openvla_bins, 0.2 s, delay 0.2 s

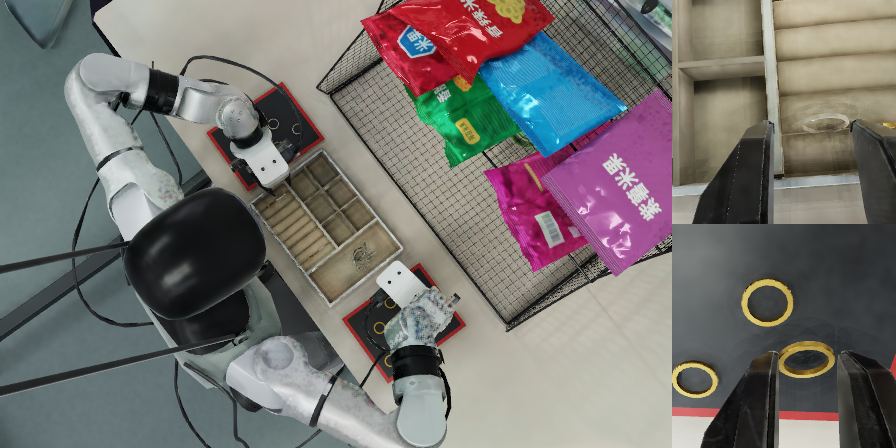R 142 147 1175, 8 17 98, 73 -68 6, 18. L -93 -61 1198, 37 64 67, -82 56 -8, 25. Camera 1220, 0 -19 -98

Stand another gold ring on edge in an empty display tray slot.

114 120 126 140 118 131 40 130 117 122 142 120 131 108
